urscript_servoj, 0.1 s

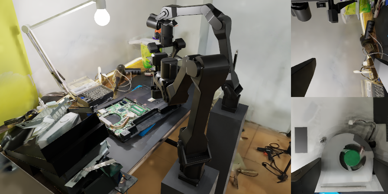R joints -5 108 98 -74 11 39, 372 -296 146, 8 -19 -98, -71 -70 8, 61. L joints -42 83 24 56 0 90, 302 -44 190, 74 -67 -4, -3 3 -100, 75. Camera -144 737 594, 45 -73 -51, -85 -53 0
servoj([-0.0903, 1.8891, 1.7126, -1.2940, 0.1890, 0.6759]) # right
rq_move(73) # right
servoj([-0.7373, 1.4499, 0.4261, 0.9820, -0.0021, 1.5717]) # left
rq_move(32) # left

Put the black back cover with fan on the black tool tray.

servoj([-0.1964, 1.8224, 1.5970, -1.2432, 0.2494, 0.9128]) # right
rq_move(112) # right
rq_move(30) # left
